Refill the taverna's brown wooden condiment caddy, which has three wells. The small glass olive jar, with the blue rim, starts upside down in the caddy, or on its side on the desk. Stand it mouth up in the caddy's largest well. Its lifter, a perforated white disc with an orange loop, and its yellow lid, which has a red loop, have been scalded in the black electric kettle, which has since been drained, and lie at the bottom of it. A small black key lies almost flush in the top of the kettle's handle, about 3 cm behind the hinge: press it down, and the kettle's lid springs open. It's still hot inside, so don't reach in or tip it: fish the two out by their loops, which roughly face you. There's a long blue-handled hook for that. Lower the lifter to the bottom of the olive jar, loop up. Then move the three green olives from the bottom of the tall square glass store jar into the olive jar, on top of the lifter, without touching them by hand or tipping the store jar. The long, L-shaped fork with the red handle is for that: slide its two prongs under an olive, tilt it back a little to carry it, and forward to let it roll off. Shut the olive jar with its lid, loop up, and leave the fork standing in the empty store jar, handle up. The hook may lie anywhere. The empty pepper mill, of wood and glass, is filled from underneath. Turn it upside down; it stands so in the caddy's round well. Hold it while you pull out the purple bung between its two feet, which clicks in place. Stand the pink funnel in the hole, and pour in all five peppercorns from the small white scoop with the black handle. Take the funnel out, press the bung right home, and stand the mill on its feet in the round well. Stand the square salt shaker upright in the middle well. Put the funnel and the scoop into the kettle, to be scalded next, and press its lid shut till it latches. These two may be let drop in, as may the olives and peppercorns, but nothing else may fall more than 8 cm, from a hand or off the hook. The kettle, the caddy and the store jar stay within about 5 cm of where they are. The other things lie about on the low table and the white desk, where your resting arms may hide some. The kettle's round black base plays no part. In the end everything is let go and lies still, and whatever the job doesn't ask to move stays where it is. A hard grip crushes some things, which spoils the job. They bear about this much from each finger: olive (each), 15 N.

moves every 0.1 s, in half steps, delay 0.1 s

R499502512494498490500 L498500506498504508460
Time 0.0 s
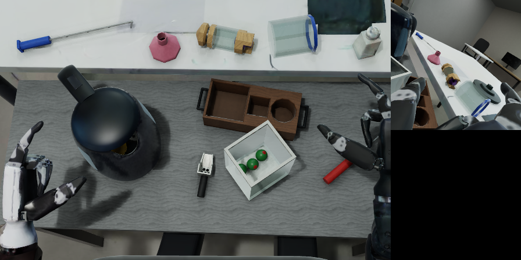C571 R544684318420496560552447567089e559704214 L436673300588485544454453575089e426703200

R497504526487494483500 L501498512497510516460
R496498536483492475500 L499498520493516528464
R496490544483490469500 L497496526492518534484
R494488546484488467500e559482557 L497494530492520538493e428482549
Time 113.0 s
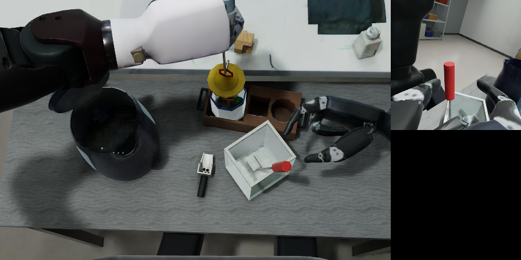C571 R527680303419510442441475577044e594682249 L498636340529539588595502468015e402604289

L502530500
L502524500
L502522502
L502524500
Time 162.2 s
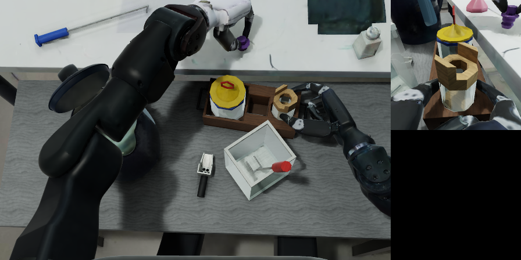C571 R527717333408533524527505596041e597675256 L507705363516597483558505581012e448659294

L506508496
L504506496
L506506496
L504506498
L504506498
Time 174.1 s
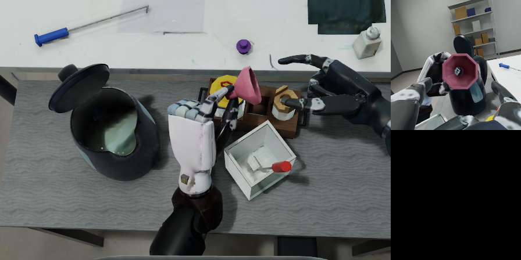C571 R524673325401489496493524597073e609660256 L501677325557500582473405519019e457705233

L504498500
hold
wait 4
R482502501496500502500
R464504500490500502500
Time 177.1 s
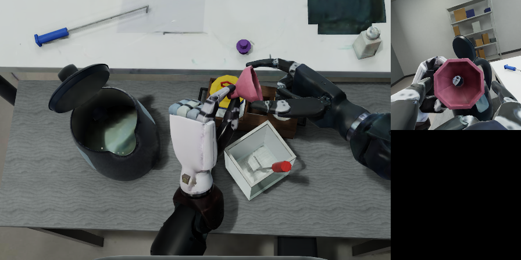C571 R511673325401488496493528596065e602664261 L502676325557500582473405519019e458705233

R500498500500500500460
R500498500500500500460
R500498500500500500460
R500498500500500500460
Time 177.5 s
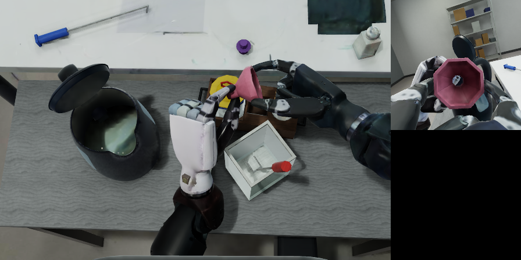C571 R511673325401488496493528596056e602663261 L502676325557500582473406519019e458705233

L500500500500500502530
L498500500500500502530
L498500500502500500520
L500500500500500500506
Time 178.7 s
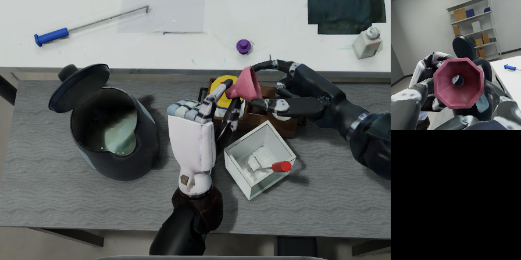C571 R511673324401488496493528596056e602663261 L500675323557499582473405517038e456705232

R504504502504498492490 L464516468499504516500
R508506504507494484490 L468510465501510528500
R514508509513490473490 L470504465504512536500
R523508515516488467490e515440527 L477506471502512538500
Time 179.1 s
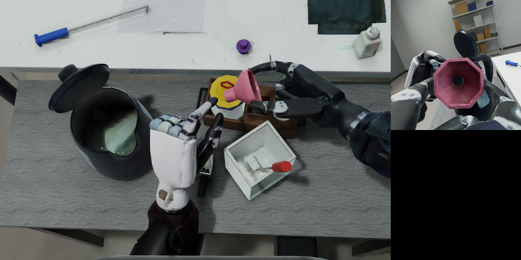C571 R510674324400494492491527596056e603661263 L494677317560506580485403518038e446707226

R529510519518488465490e515434529 L487506473502512540500
R529506521520488465490 L487506475504514540500
R527504523520488465490 L489512474504514540500
R525506521518488465490 L489518476504514540500
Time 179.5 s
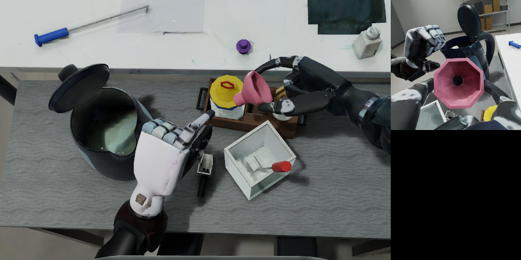C571 R514677325403518484487518597056e605651267 L491678313563522575513402518038e431706224

R525508519518488465490e501436528 L491526476504514540500e413476518
R525506519518488465490e499432528 L491534478504514540500e413472522
R525502521520486463490 L493536484504514542500
R525498523520486465490 L493532486504514542500
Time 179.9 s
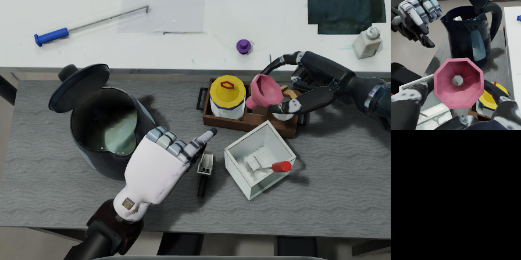C571 R517681326412542478481512597056e605642271 L490684308562538569540409514038e416702227

R523500521518488465490 L495524488504514540500
R523506519518488465490 L496520490502514540500e432458547
R523506519518486467490e485440525 L496516494502516540500e431450557
R523506517516486467490e483436525 L494512496504516540500
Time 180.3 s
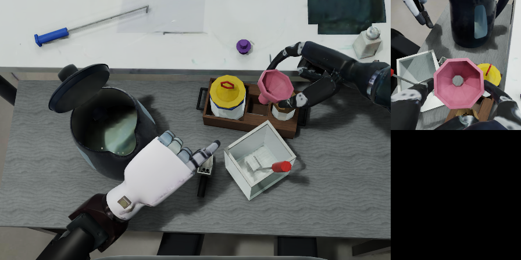C571 R521683328427564476473506596056e603634275 L490690306555554564564424509038e405696233

R523502521520486465490 L496506498504514536500
R519496525522486465490 L500506496503514532500e459450558
R517502519518488465490 L500500498503510518500e466458548
R517510513516488467490e471450523 L498496502502504508500
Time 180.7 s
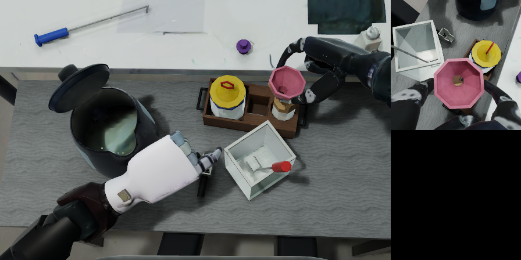C571 R525685331444580479467501594056e601625278 L489693305547565560579439503038e397689241

R504514508511490479490e473462519 L498496504
R496512506508492490490
R492510506504494498490 Le489486513
R498512506 Le487484515
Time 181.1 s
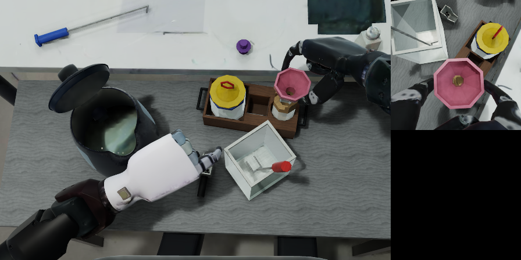C571 R528689332458589481461501592056e597619281 L489692305546566559581442501038e395685245

R502518504502500498490e484490511
R502522502e482488511
R500516502502498496490
R494504508
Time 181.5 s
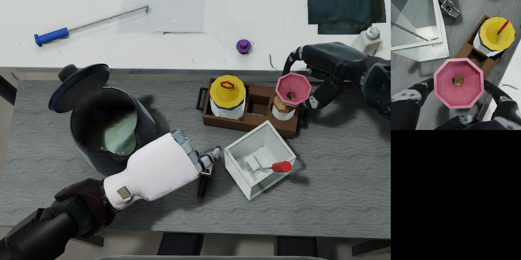C571 R529693331460590481461502592056e595619283 L489692305546566560582442501038e394684246

R496502506
R498500506
R500500506
R498500504
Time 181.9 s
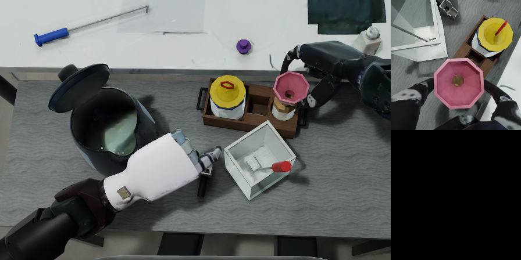C571 R528693332460590482461501592056e594619283 L489692305546566560582442501038e393684246

R498500504
hold
hold
hold
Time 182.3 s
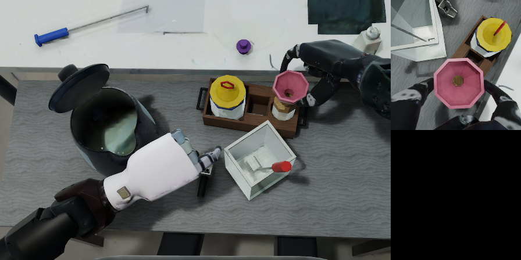C571 R528693332460590482461501592056e594619283 L489692305546566560582442501038e393684246

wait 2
R500504502
R500508504502500500490
R498512504504500500490
R498516502
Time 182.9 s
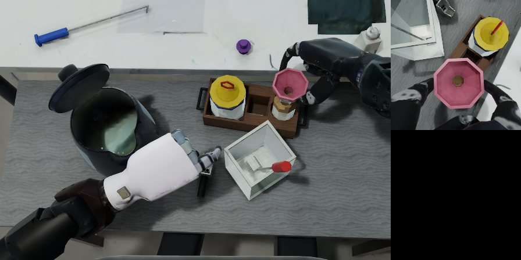C571 R527693334460590484461499592056e594619284 L489692305546566560582442501038e393684246

R500512498e490496506
R502508498e492492504
hold
R496494502
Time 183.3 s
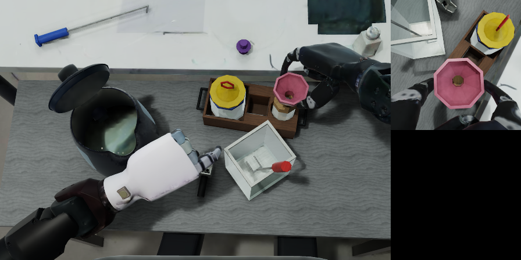C571 R528696333460590483460500592056e593620284 L489692305546566560582442501039e393684246

R498496502
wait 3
R498502498
R496504498
R496508498
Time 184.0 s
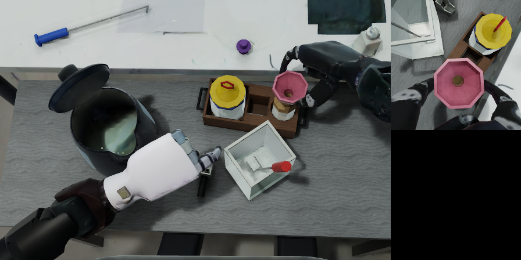C571 R528696333460590484460499592056e593619284 L489692305546566560582442501039e393684246

R498510498
R500512500
R502516500e488496507
R502520498e488498507
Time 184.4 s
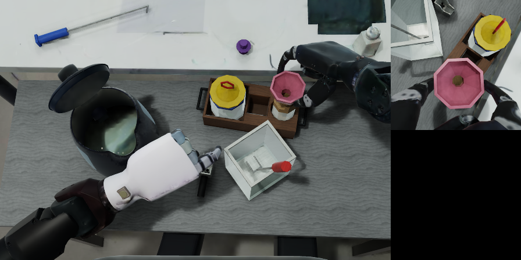C571 R527696334459590484461498592056e592620285 L489692305546566560582442501039e393684246

R502520498
R500514500
R500516500
R502514498
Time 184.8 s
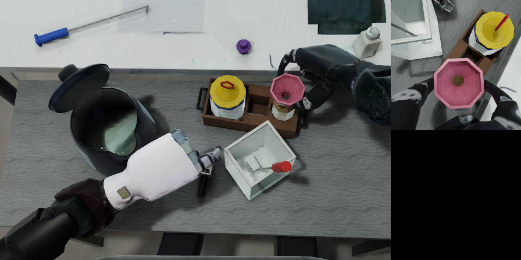C571 R527699334460590484461499592056e590620286 L489692305546566560582442501039e393684246

R502512498
R502508498
R502506498
R502504498e496496502
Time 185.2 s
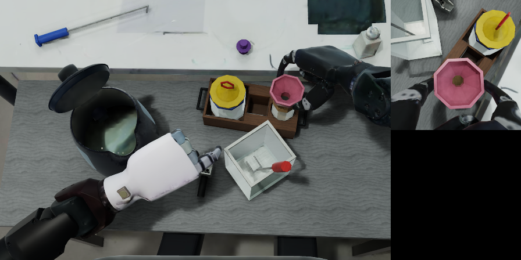C571 R527700334460590484461499592056e590621286 L489692305546566560582442501039e393684246

R502504498e496496502
hold
hold
hold
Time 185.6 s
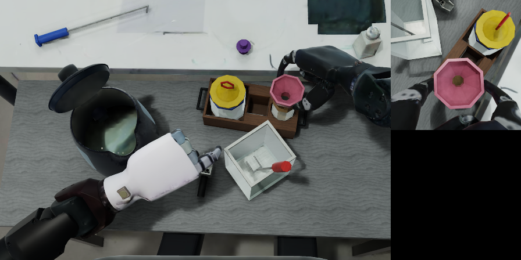C571 R527700334460590484461498592056e590620286 L489692305546566560582442501039e393684246

R500500500
hold
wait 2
R500500500500500500527 L498514494500504510490
R500500500500500500527 L496528490501508520490
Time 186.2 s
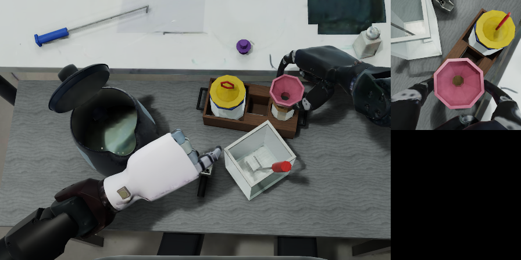C571 R527700334460590484460498592056e589620286 L489692305546566559582442501039e393683247

R500500500500500500521 L493540488503510530500
R500496502500500502505 L491548486504512536500
R502474502 L491550484502514536500e484460541
R502454502 L491548484502514536500e486456549
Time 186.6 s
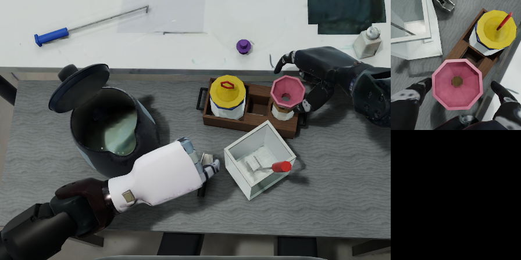C571 R527700333460590484460499592072e589620286 L488700303537573557591459494034e391680250

R522450509 L491548486504514538500
R543454518e521460485 L491546488506514538500
R565474527e529478483 L493542486504512534500
R580490534 L495538488501510530500e506466548
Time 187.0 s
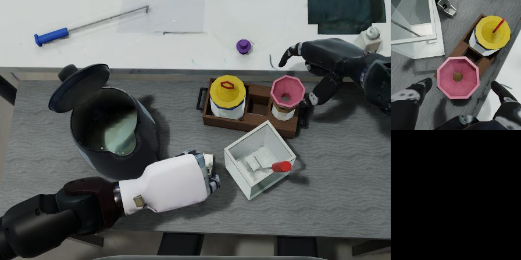C571 R530694334459589482459499591072e592615285 L486710300523580556597482486034e390674257

R573500529 L500530490501508522500e506464550
R573508523 L498534498503508516500
R573512521 L496544502503506514500
R553508516 L498554504500502508500
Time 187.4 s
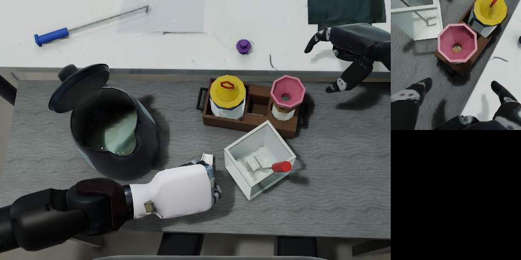C571 R540693339459589483459498591072e595615282 L486715298516582555598495481034e391670264

R528506505 L504552502e517508511
R508504496 L504550502e517506511
R504502496e512510493 L502546500
R504502496e512510491 L504534504
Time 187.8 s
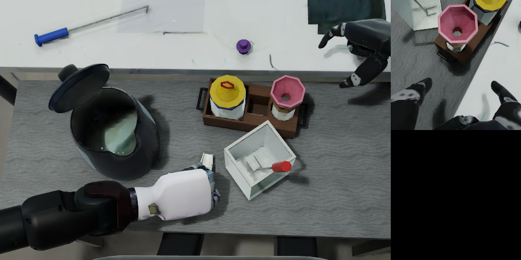C571 R546694341459590484460498592072e597616281 L485726298513583555598498480034e394671265

R506502498 L504520502
R506504496 L504518500
L504518500
L504520498
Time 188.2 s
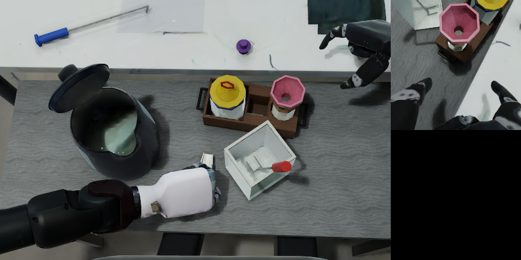C571 R547694341459590484460498592072e598618281 L485729300513582556598498480034e395672265

L504518498
L504520498e508502506
L504520498e508502506
L502516498
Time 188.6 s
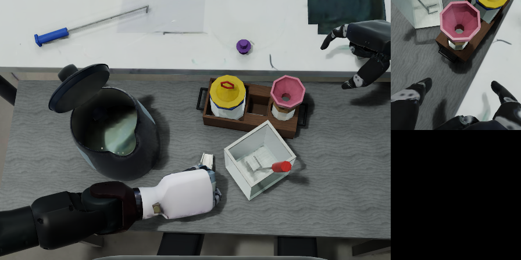C571 R547694341459590484460498592072e598618281 L485733299513582556598498480034e396674265

L504504502
Re506508496 L504500502
Re506508496
hold
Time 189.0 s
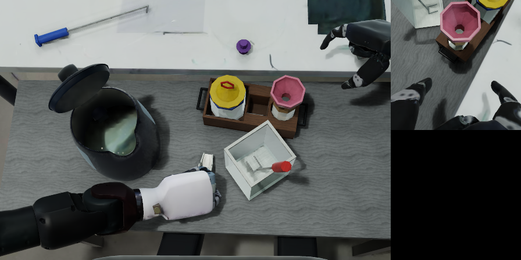C571 R547694341460590484460499592072e599618280 L485734299513582555598498480034e397674265

hold
hold
hold
hold
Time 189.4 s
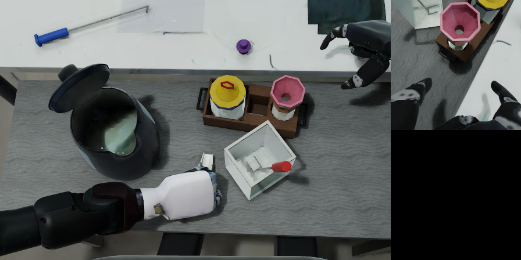C571 R547694341459590484460498592072e599619280 L485734299513582555598498480034e397674265

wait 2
L500502500500500500468
L500502500500500500468
L500500500500500500492
L500500498500500500492
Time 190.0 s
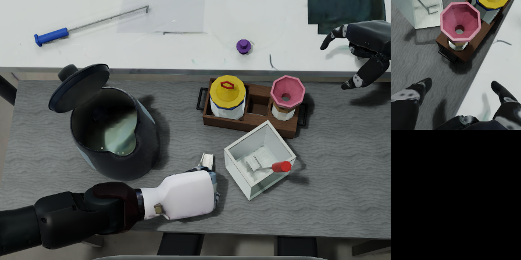C571 R547694341459590484460499592072e599619280 L485734299513582555598498480013e397673265

L500500500500500500492
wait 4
L500472496
L498444492
L500420492
L494414498
L496412504
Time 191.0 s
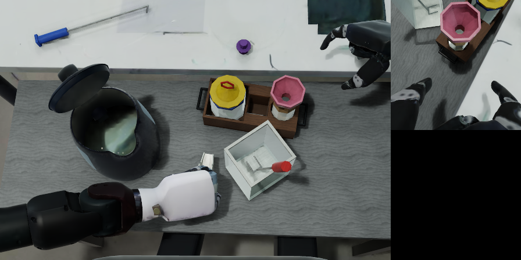C571 R547694341459590484460499592072e599619280 L486725297513583555598498480013e394670267

L498412508504498500492
L505412528504492502492
L512412543504486500492
L519412557506484500492
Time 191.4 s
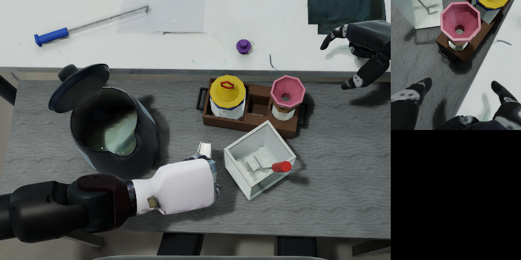C571 R547694341459590484460499592072e599619280 L486710300510583554599499485013e393663271

L525416561504482498492
L541420562504480498492
L553426562506478498492
L566442551506482498492
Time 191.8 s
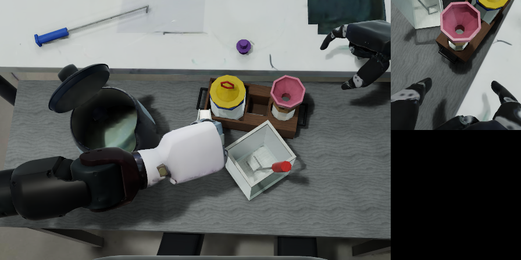C571 R547694341459590484460499592073e599619280 L490696311500583556600500499013e398658279

L570456543504484496492
L557472529500488498492
L559478527500486498492
L566482531502484498492
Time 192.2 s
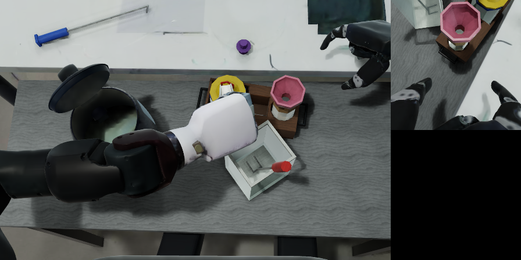C571 R547694341459590484460499592073e599619280 L501690318495582556599499510013e411658287

L561482525502488498492
L565486519500486498492
L569488521500482500492e593526510
L565490515500486498492e584530502
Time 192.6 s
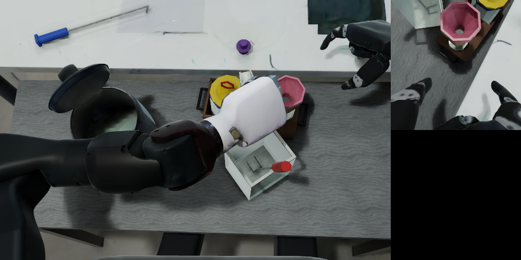C571 R547694341459590484460499592073e599619280 L512688323488582556598499522012e426660291

L570494499500484496492
L570506491498478498493
L565508487498482498493
L557510477498488498493e581544470
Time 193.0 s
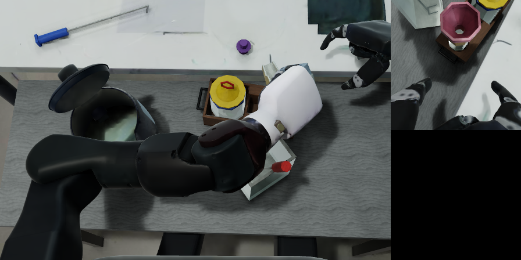C571 R547694341459590484460499592073e599619280 L524687325481582555594498535012e443665291

L541514476496486500493e568550463
L535520470492488498493
L531518475494490498493
L523512483498492498493e541532468
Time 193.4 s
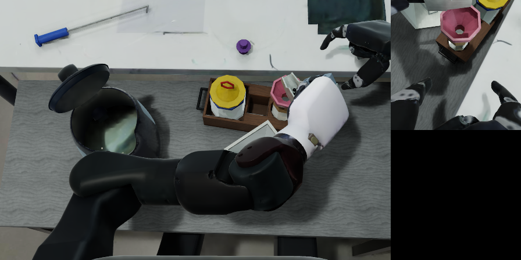C571 R547694341459590484460499592073e599619280 L532688321477582552590498543012e455672286

L514508489e527530471
L506516490492498496493
L500518498490496496493
L500518500490496496493
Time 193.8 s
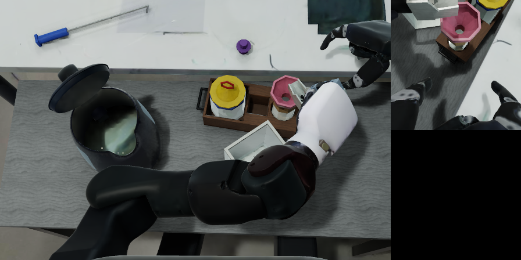C571 R547694341459590484460499592073e599619280 L534690319477584550589498546012e460676282

L504516498490498494493e507520480
L506516496490500494493e507522478
L504514496492500496493
L502508498
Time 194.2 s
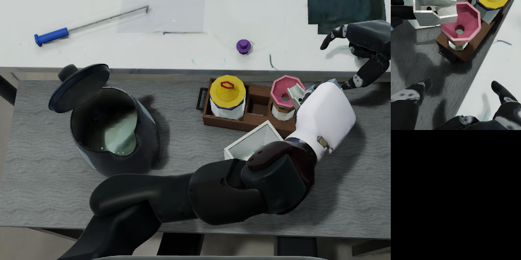C571 R547694341459590484460499592073e599619280 L535693319478587544588498547012e460679279

hold
hold
hold
hold
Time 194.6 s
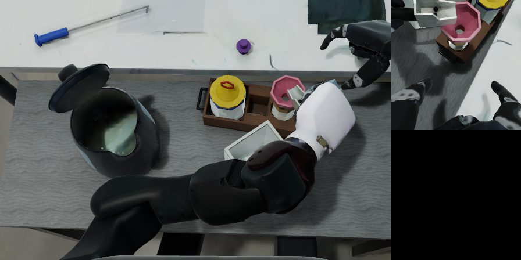C571 R547694341459590484460499592073e599619280 L535694319478587544588498547012e460679279

hold
hold
hold
hold
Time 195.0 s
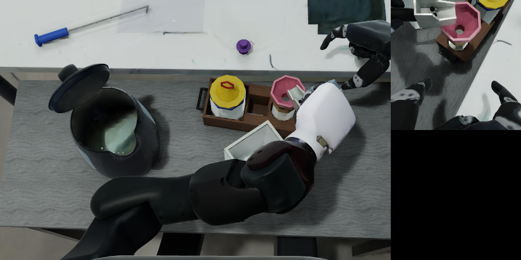C571 R547694341459590484460499592073e599619280 L535694319479588543588498547012e460679279

hold
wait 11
L500498500492500494493
L498496502482498491493
L496492506477498487493
